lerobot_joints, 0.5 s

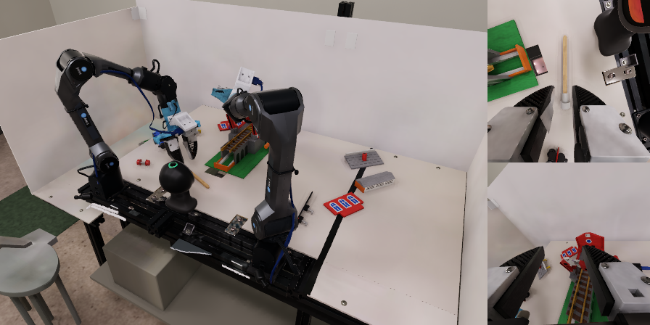R joints 48 90 -54 57 -24 -30, 377 29 370, 84 47 -27, 39 -87 -30, 69. L joints -25 81 -46 -22 59 98, 183 121 205, -9 -32 -94, -94 33 -2, 29. Camera -543 -509 840, 71 40 -57, 49 -87 0
{"right_j1.pos": 48.4, "right_j2.pos": 89.5, "right_j3.pos": -54.5, "right_j4.pos": 57.0, "right_j5.pos": -24.4, "right_j6.pos": -30.3, "right_grip.pos": 74, "left_j1.pos": -25.1, "left_j2.pos": 81.5, "left_j3.pos": -45.8, "left_j4.pos": -22.4, "left_j5.pos": 58.7, "left_j6.pos": 97.9, "left_grip.pos": 31}

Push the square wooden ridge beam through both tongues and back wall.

{"right_j1.pos": 48.4, "right_j2.pos": 89.5, "right_j3.pos": -54.5, "right_j4.pos": 57.0, "right_j5.pos": -24.4, "right_j6.pos": -30.4, "right_grip.pos": 74, "left_j1.pos": -26.5, "left_j2.pos": 83.6, "left_j3.pos": -42.5, "left_j4.pos": -24.0, "left_j5.pos": 53.5, "left_j6.pos": 99.5, "left_grip.pos": 31}
